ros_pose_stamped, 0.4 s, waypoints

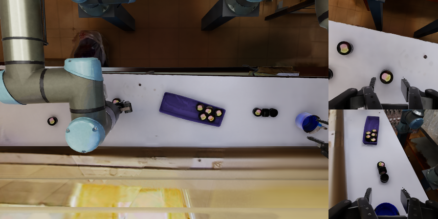R -471 -448 130, 17 58 -80, 97 -26 1, 54. L -410 175 53, 0 0 -100, 17 -98 1, 48. Camera -253 1 848, -21 1 -98, 0 -100 -1
right_pose: {position: {x: -0.4707, y: -0.4478, z: 0.1298}, orientation: {x: -0.751, y: -0.578, z: -0.257, w: 0.188}}
right_gripper: {position: 0.0536}
left_pose: {position: {x: -0.4101, y: 0.1754, z: 0.0535}, orientation: {x: 0.996, y: 0.087, z: 0.002, w: 0.003}}
left_gripper: {position: 0.0476}

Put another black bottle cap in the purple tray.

right_pose: {position: {x: -0.4572, y: -0.3816, z: 0.1793}, orientation: {x: -0.753, y: -0.631, z: -0.149, w: 0.110}}
right_gripper: {position: 0.0477}
left_pose: {position: {x: -0.4103, y: 0.1754, z: 0.0535}, orientation: {x: 0.996, y: 0.088, z: 0.003, w: 0.002}}
left_gripper: {position: 0.0480}
